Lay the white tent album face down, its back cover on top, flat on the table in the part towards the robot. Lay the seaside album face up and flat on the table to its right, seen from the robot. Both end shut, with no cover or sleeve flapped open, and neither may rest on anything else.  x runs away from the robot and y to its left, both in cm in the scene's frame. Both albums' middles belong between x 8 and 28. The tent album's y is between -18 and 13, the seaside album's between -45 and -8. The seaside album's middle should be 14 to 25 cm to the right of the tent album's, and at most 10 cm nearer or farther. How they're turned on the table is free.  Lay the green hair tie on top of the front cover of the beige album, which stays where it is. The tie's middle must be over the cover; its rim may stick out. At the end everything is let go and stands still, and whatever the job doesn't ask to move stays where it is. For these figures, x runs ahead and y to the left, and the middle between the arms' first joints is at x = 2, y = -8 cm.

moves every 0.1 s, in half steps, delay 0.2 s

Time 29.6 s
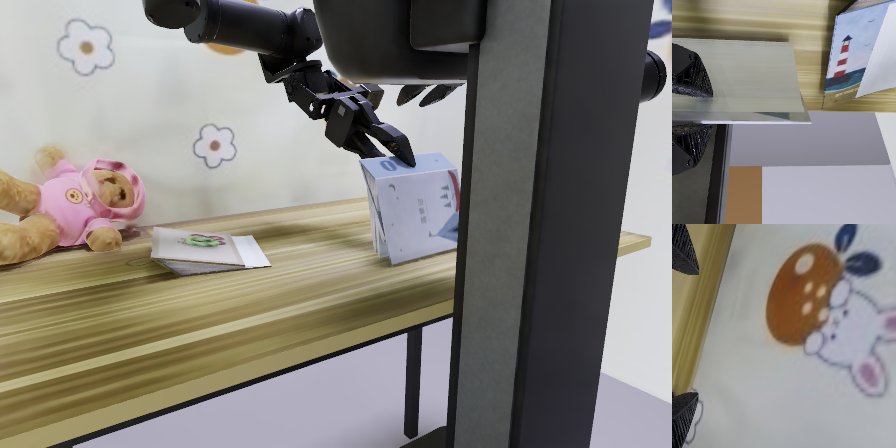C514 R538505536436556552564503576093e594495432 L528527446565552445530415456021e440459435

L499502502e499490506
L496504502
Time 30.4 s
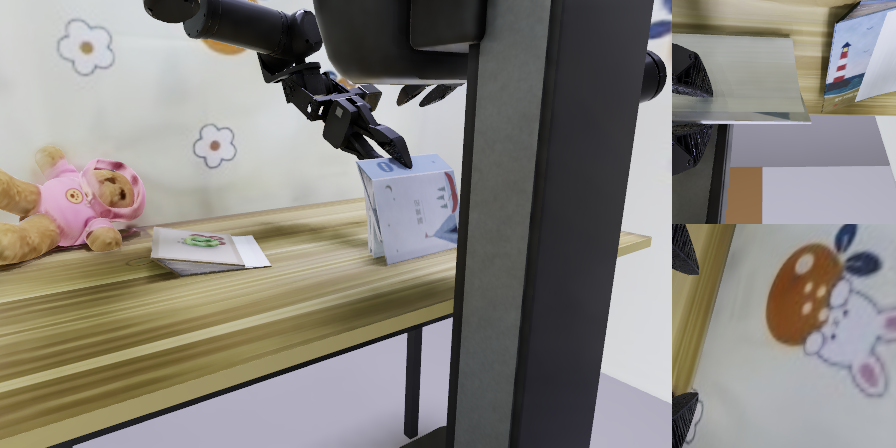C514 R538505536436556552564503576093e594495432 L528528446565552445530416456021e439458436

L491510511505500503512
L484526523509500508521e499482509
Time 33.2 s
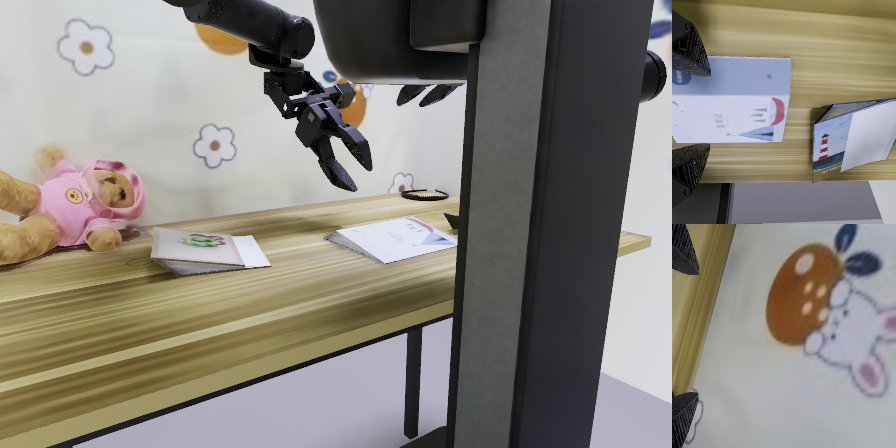C514 R538505536436556552564503576093e594495432 L512535471558568456540429442057e442451441

hold
hold
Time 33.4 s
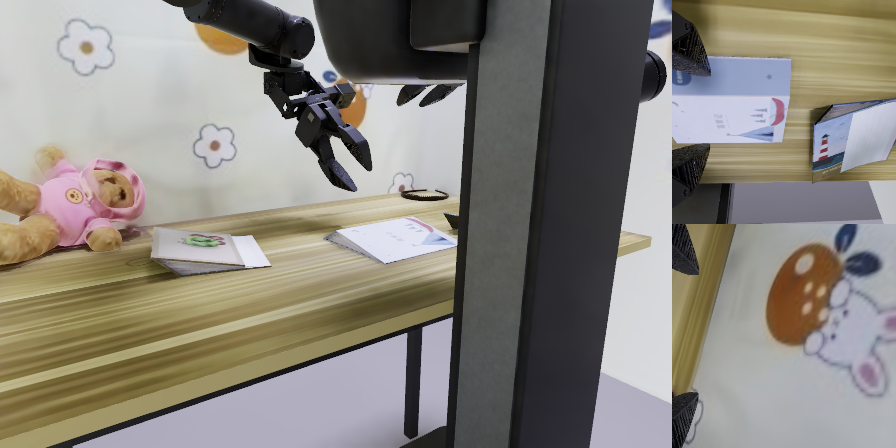C514 R538505536436556552564503576093e594495432 L512536471558569456540429442057e442451441

hold
hold
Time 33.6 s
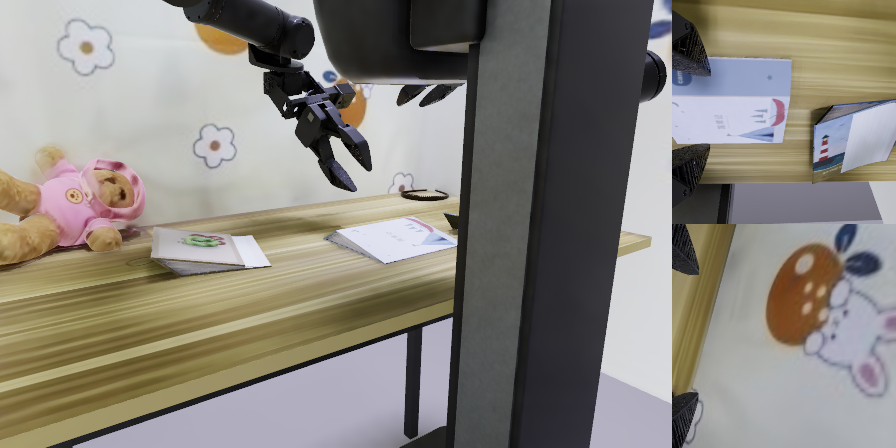C514 R538505536436556552564503576093e594495432 L512536471558569456540429442057e442451441

done
